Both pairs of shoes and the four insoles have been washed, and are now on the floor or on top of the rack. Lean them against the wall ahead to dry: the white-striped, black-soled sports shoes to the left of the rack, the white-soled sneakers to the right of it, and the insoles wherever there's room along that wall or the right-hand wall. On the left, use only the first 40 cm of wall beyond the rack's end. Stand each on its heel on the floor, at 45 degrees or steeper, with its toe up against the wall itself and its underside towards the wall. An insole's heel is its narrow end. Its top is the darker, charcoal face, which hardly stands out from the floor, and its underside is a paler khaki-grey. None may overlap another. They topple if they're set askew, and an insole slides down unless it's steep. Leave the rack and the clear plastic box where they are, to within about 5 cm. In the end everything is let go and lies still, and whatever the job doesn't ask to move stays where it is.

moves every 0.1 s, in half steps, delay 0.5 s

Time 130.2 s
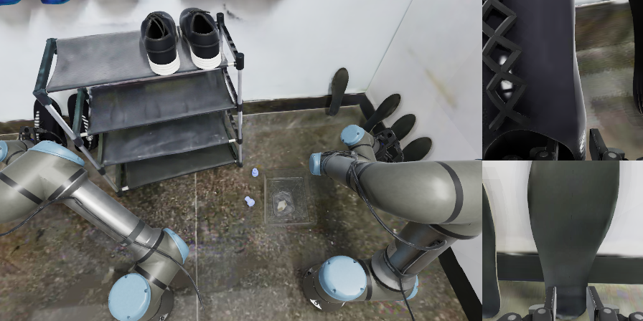C555 R656716402579562506511496401032 L277733440501573568600505493033

L498440447
L498440447
L498440447
L500442448
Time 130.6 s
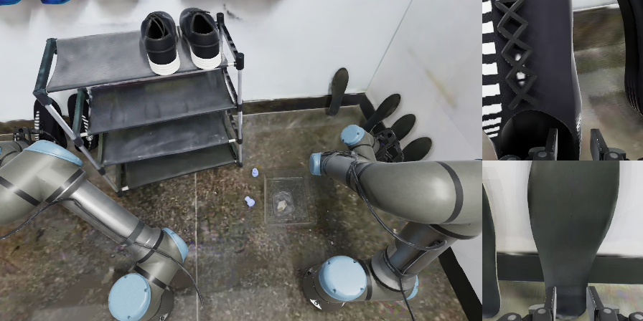C555 R656716402579562506511496401032 L277726432501573568600505493033

L500442448
L500464468
L500484486
hold
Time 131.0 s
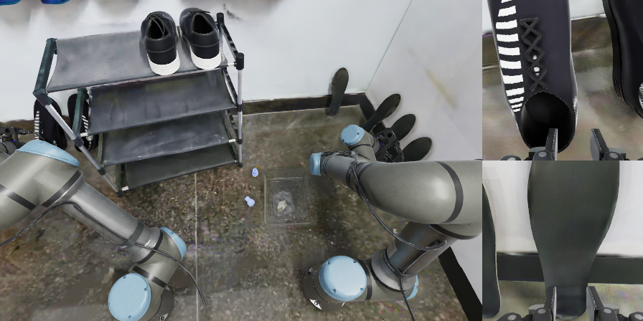C555 R656716402579562506511496401032 L277715423501573568600505493033

hold
R493494509500498500500
R475478537500492502500
R448454578500482502500
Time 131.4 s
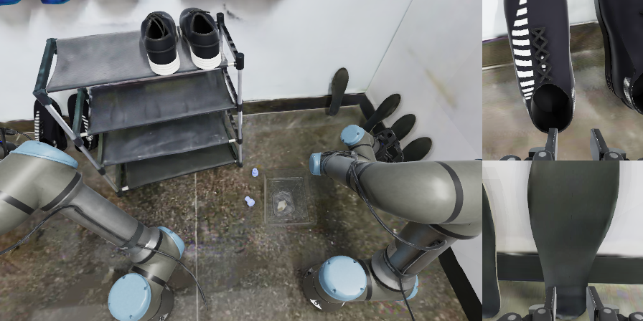C555 R656716402579562506511496401032 L277708416501573568600506493033

R417424617498472504500
R384398643498464504500
R352370657496458503500
R320344659498450502500
R292318652496444502500
R360376592498462502500
